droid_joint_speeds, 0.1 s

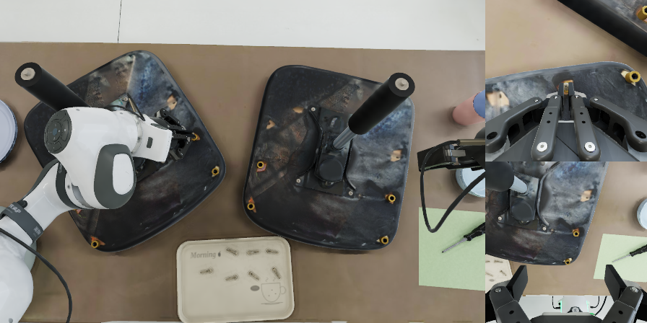R joints 1 -2 5 -93 0 89 6, 530 -345 344, -5 -2 -100, 2 -100 2, 88. L joints 5 19 -29 -113 -25 147 68, 636 145 99, 20 -45 -87, -91 -41 0, 9. Camera 450 15 874, 15 -1 -99, 1 -100 1

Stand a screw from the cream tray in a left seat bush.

[0.00, 0.00, 0.00, 0.00, 0.00, 0.00, 0.00, 0.00, -0.01, 0.01, 0.01, 0.02, 0.01, -0.03, -0.02, 0.70]
